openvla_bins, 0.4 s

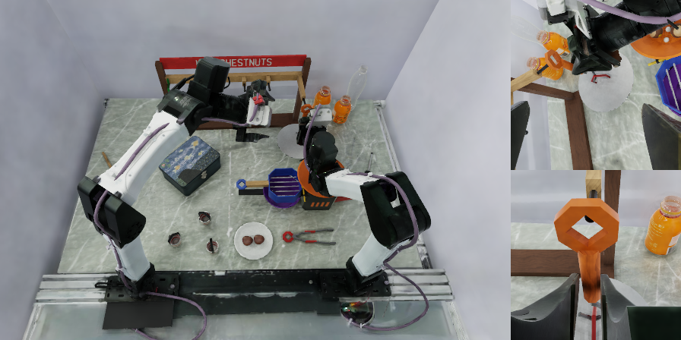R 157 -156 982, -7 -85 52, 100 -5 7, 14. L 32 -132 782, 91 11 40, -14 99 6, 88. Camera 953, 3 -52 -85

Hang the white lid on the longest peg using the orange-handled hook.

128 121 134 129 127 129 0 128 128 128 128 128 128 253
